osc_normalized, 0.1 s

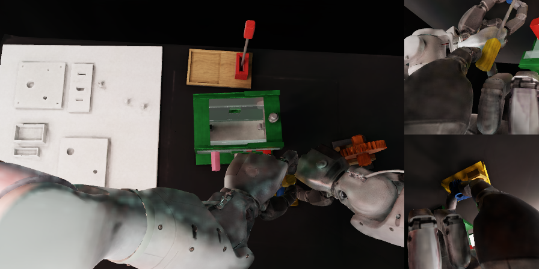R 367 -146 22, -7 16 -98, -92 -39 0, 12, tips -39 -87 194, -37 -103 193, -20 -78 101, 0 -78 92, 18 -85 81. L 352 -112 183, 3 -52 -85, 100 2 2, 16, tips -45 85 193, -43 109 193, -20 76 99, 0 77 93, 18 84 83. Camera 248 51 965, 24 0 -97, 0 -100 0

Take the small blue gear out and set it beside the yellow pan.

[-0.001, -0.007, 0.037, 0.000, 0.000, 0.000, 0.91, 0.000, 0.000, 0.000, 0.000, 0.000, 0.000, 0.000, 0.000, 0.000, 0.000, 0.000, 0.000, 0.000, 0.000, 0.000, 0.000, 0.000, 0.000, 0.000, 0.000, 0.000, 1.00, 0.000, 0.000, 0.000, 0.000, 0.000, 0.000, 0.000, 0.000, 0.000, 0.000, 0.000, 0.000, 0.000, 0.000, 0.000]
